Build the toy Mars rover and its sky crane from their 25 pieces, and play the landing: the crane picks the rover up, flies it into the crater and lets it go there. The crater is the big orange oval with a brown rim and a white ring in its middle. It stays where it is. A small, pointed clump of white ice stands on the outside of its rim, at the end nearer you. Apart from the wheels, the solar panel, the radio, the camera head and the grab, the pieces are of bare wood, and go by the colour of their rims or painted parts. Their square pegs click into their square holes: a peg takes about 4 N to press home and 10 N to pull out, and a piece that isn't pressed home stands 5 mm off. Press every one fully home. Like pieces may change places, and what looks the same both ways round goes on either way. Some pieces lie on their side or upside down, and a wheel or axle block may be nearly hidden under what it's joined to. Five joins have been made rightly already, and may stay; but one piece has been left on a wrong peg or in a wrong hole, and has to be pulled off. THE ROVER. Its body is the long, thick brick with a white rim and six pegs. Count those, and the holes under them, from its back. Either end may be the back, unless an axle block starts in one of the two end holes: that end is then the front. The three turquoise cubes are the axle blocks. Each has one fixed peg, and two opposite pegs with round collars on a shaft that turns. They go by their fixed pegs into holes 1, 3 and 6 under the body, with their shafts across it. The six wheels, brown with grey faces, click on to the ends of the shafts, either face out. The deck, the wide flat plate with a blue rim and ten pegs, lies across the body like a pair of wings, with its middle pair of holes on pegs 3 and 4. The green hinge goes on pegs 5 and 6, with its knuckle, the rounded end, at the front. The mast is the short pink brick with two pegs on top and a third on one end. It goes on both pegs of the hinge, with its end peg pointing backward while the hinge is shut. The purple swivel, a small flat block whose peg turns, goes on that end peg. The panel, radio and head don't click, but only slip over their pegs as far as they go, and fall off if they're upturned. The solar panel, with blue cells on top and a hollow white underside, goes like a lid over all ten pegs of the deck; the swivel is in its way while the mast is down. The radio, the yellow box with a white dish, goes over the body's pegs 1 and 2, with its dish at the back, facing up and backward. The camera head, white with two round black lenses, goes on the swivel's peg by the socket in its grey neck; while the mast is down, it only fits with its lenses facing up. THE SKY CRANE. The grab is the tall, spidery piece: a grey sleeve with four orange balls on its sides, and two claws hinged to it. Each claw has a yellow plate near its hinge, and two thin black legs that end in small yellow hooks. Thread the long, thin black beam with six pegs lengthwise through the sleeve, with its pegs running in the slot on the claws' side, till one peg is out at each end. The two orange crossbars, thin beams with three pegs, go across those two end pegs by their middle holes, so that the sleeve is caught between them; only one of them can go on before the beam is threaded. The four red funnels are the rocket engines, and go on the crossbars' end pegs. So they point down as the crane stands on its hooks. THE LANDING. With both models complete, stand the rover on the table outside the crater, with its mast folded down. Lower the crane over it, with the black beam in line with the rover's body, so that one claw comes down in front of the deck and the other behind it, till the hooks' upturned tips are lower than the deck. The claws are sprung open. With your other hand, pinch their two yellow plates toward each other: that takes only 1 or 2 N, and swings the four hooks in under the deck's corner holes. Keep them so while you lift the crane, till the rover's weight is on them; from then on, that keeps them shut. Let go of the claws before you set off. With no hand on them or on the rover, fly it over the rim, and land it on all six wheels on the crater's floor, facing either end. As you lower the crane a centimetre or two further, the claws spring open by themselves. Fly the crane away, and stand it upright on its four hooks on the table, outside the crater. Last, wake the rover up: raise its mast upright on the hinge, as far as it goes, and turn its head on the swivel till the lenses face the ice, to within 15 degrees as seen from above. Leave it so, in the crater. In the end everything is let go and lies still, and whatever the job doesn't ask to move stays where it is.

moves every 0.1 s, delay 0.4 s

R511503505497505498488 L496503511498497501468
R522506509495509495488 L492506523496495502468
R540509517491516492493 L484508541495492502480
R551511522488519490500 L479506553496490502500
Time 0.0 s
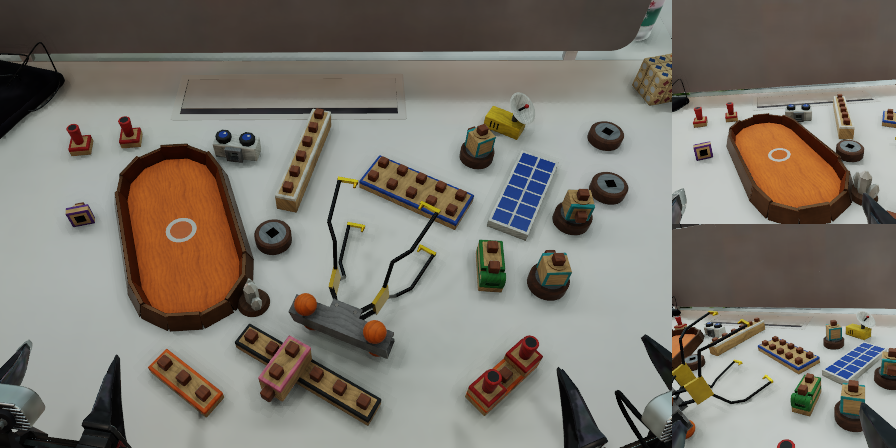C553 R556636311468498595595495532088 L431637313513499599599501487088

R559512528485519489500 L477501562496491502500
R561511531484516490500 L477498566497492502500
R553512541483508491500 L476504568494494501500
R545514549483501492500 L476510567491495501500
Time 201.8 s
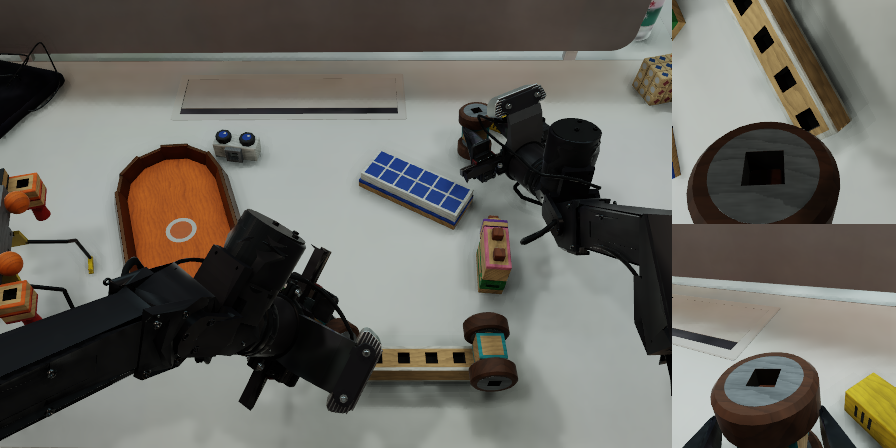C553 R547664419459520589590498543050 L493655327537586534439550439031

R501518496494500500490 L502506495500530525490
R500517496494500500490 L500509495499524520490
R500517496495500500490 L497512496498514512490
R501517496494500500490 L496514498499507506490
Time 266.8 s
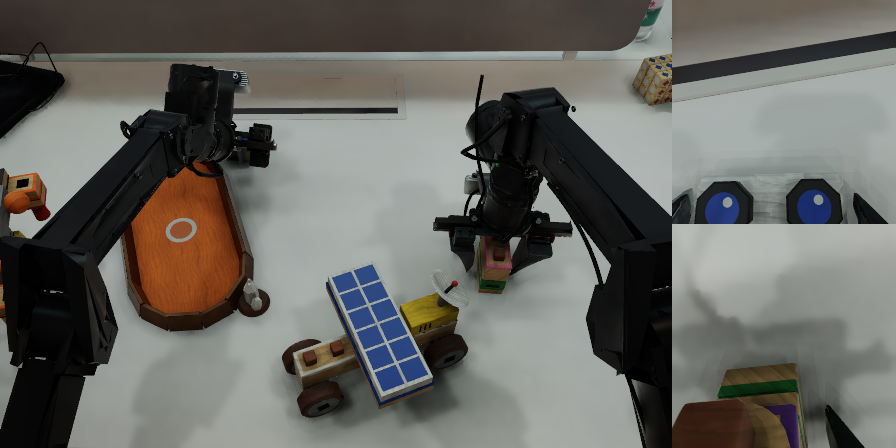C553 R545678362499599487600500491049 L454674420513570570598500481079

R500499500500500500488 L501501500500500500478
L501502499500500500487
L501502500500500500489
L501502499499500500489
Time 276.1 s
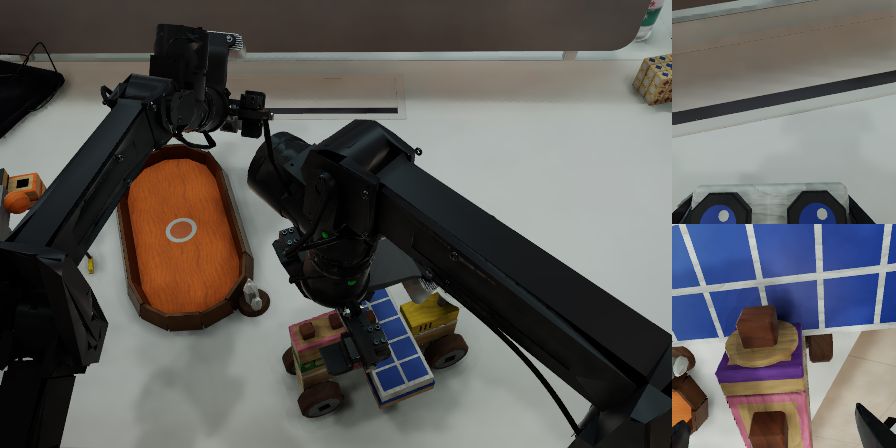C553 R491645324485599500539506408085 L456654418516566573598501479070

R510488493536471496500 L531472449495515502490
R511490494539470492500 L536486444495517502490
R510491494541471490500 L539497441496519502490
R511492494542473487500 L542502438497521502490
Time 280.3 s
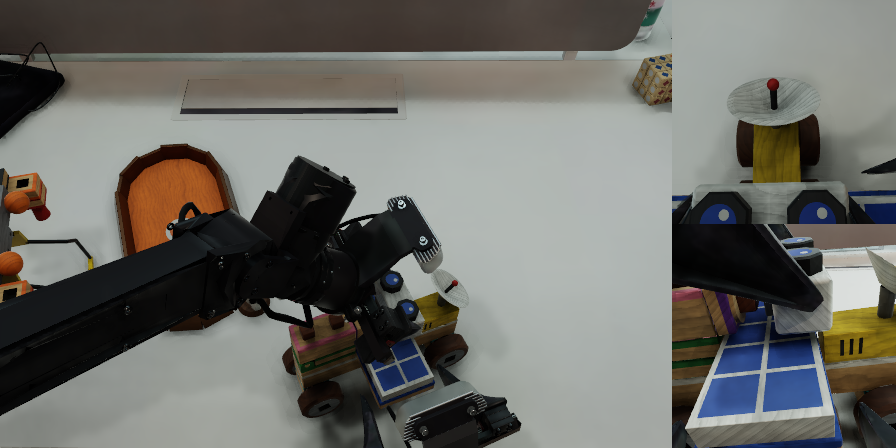C553 R511658314465514593593499536075 L512647332565572523535499406070

R499500500500500500488
hold
hold
hold
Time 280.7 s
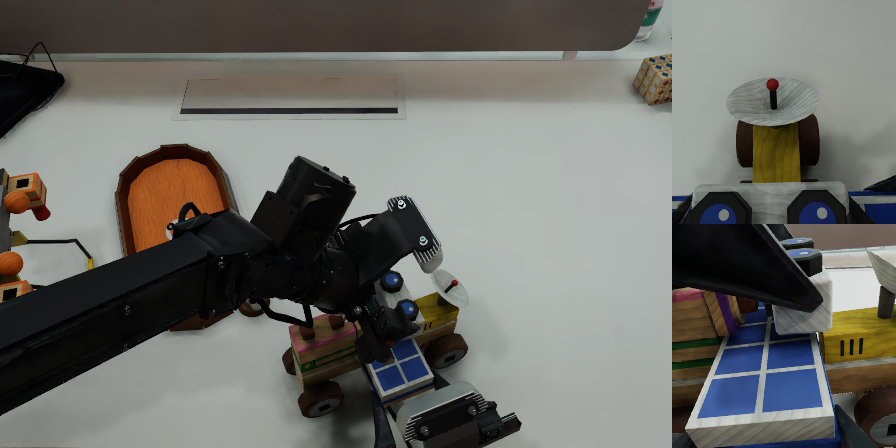C553 R511658314464513593593499536064 L512647332565572523535499406070

hold
L501501499501499499490
L502502498502499498490
L503500499502499498490
L502497500
L501497501
L500497501
L500497501
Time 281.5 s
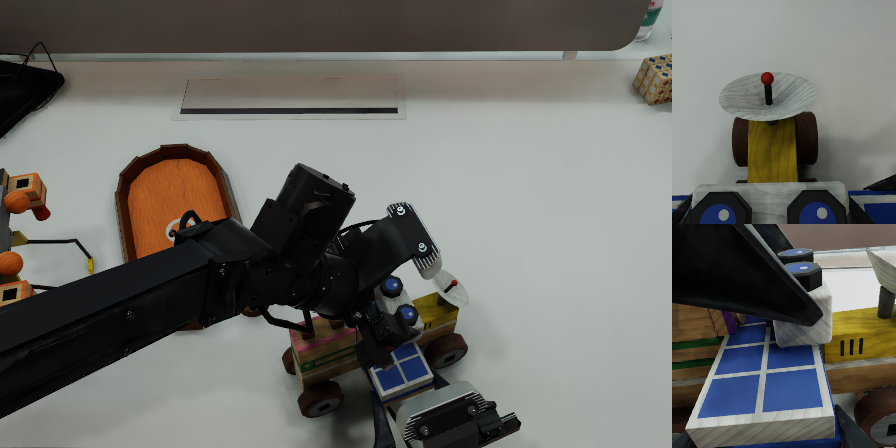C553 R511658314465513593593499536064 L512649332565572524535499406070

L500497501
L500497501
L500497501
L501498501
hold
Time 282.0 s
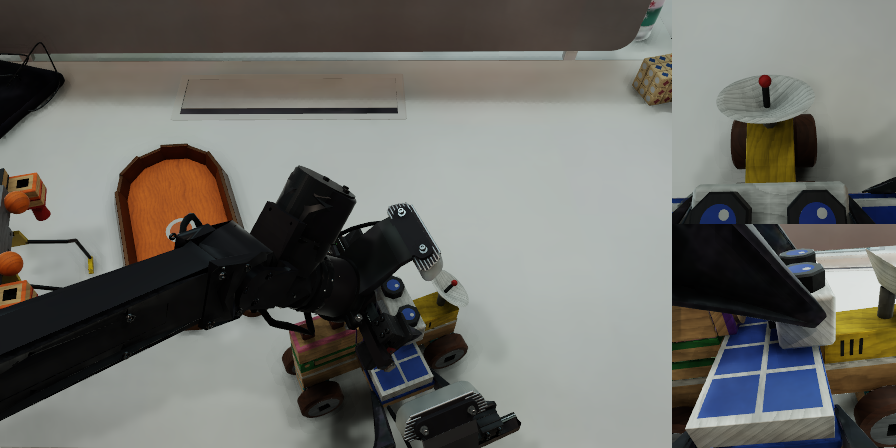C553 R511658314465513593593499536064 L512649332566572524535499406070

hold
hold
hold
L498500500
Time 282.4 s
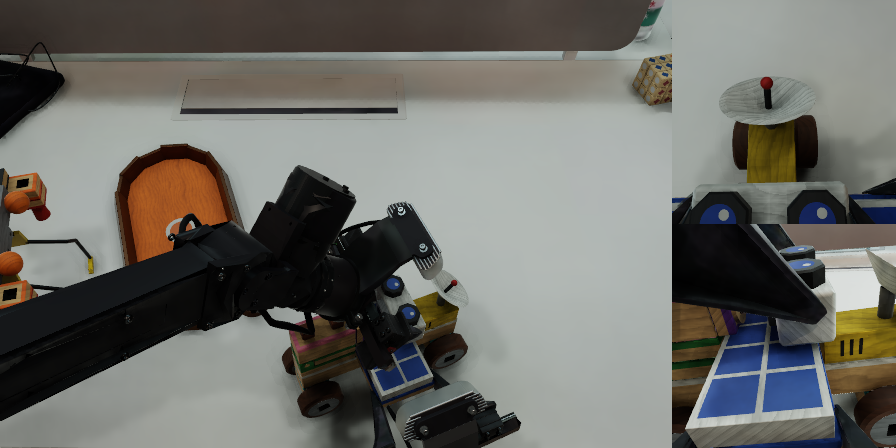C553 R511658315465513593593499536064 L512648332566571525536500407070

L495500501
L495501500
L497501499
L498501499
L498500499
L497501499
L497501498
L496501498
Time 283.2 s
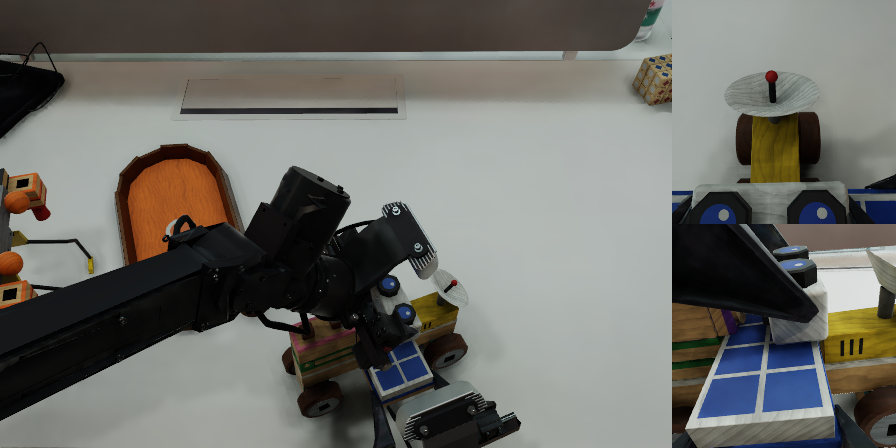C553 R511658315465513593593499536064 L511648332565571525536500407070

L496500497
L497500498
L498501498
L499501498
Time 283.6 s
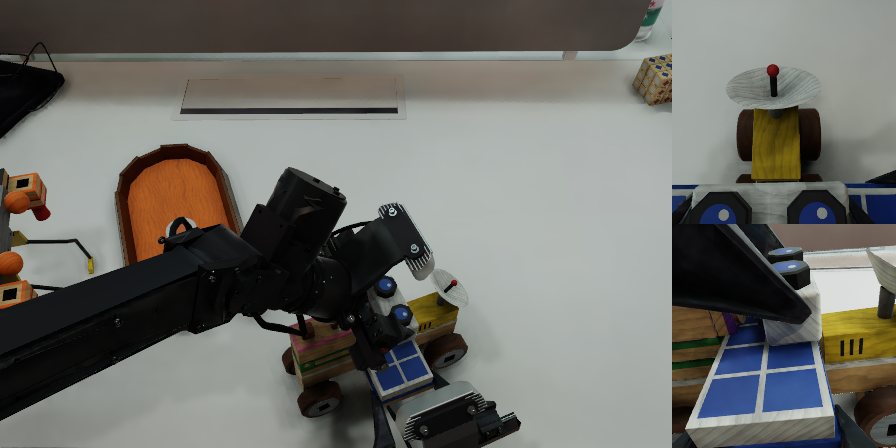C553 R511658315465513593593499536064 L510648331565571526537500407070

hold
hold
L498500499501501499490
L497499498502502497490
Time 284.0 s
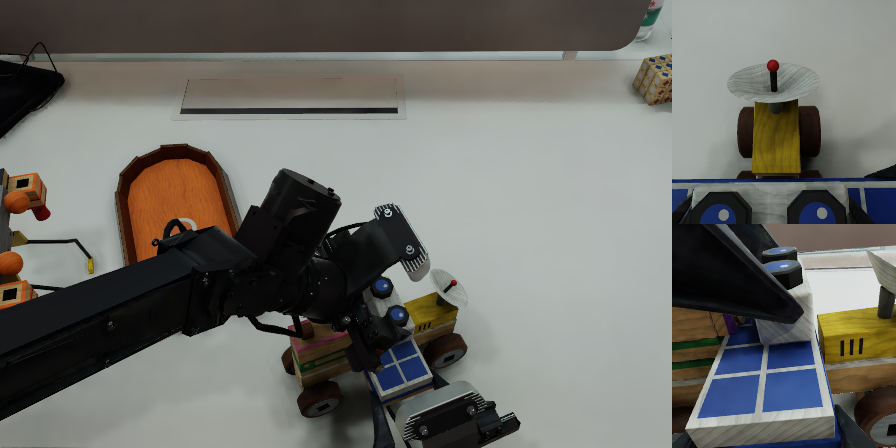C553 R511658314464513593593499536064 L509648331565571526537500407070

L497499498502501498490
L497499499
L497500499
L497500499
L498500499
L498501499
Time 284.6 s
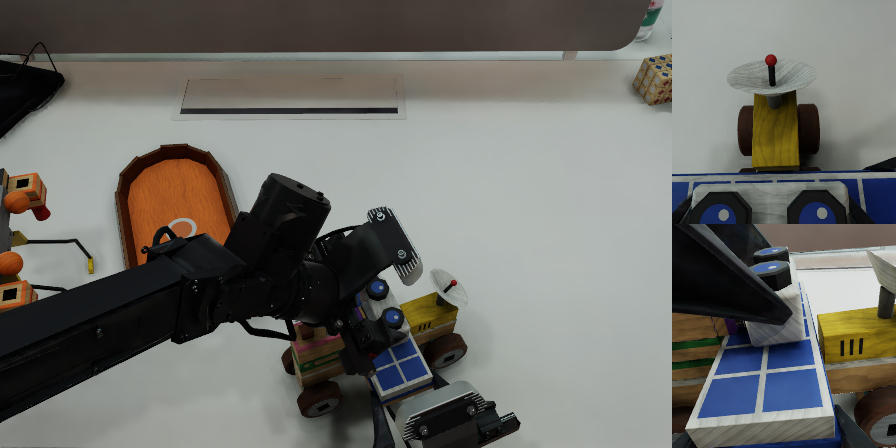C553 R511658314464513593593499536064 L508648331567569526536501407070

L500501499
L502502500
hold
hold
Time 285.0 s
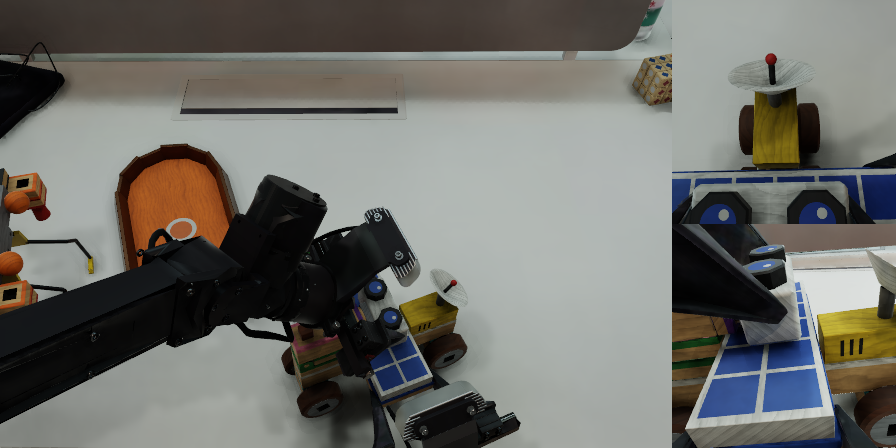C553 R511658314464513593593499536064 L508647330567569527536502407070

hold
hold
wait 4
L499499500499497501490
L498498500498494501490
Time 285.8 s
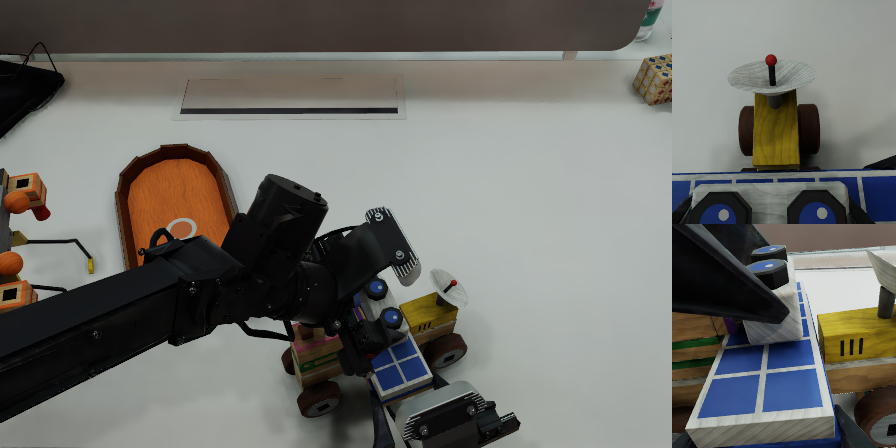C553 R511658314464513593593499536064 L508648331567569527536501407070

L498498499500498499490
L499497498502504496490
L500498497501507498490
L502499496499508502490
L500501498497502506490
L499502500497497506490
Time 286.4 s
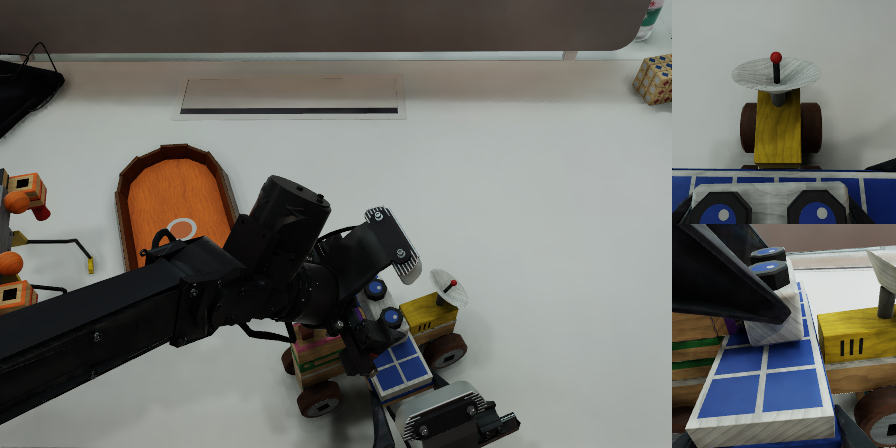C553 R511658314464513593593499536064 L508648331567569528537501407070

L499501500499496502490
L499499499501498497490
L498499499502499496490
L497498498
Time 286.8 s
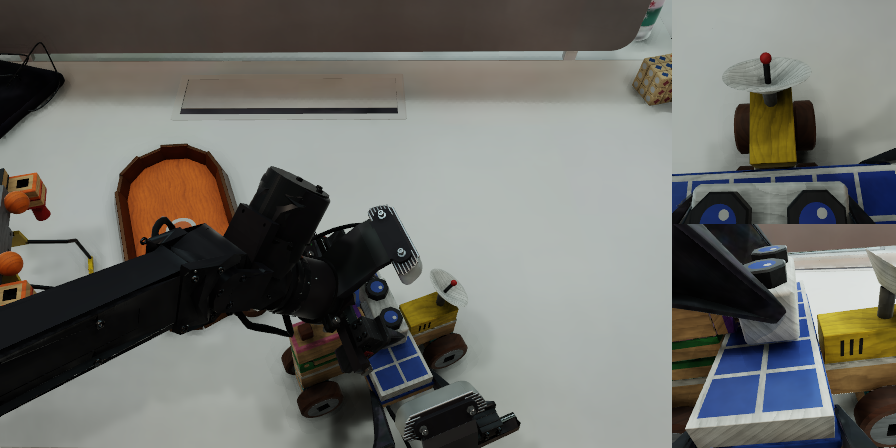C553 R511658314464513593593499536064 L508648330565572524534500406070

L497498498
L498498497
L500499498
L501500499
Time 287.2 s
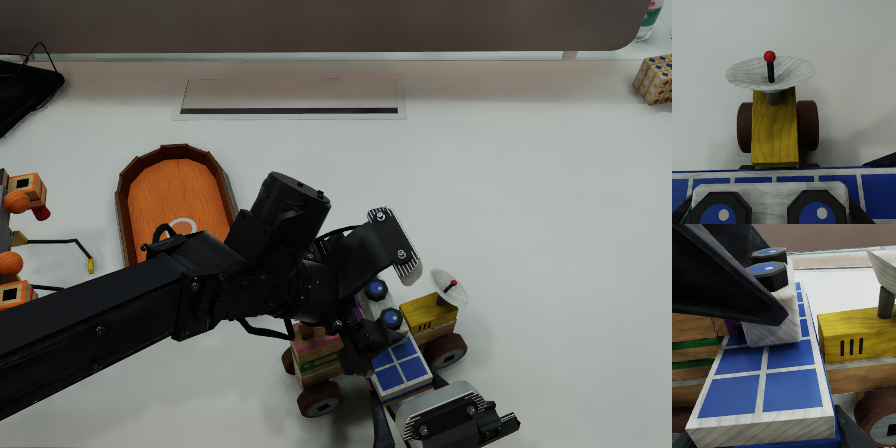C553 R511658314464513593593499536064 L508648330567570526535501406070

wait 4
R500500500500500500524 L500499499499500500519
R500500500500500500524 L500499499499500501519
R499500499500499500517 L500499500499500501514
R498500499
